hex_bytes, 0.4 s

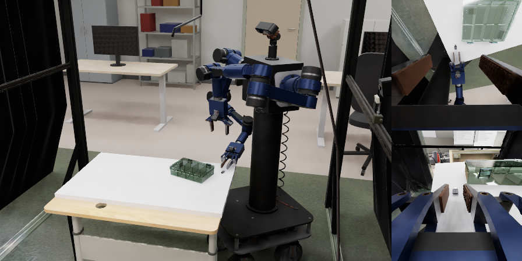R 157 855 1795, -45 28 -85, -88 1 47, 26. L 119 644 1729, 8 99 12, -84 0 54, 75. Camera 882, 0 34 94, 100 0 0

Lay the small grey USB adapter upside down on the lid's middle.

7CD7E58D97FD73F804A2B800800800800800800000
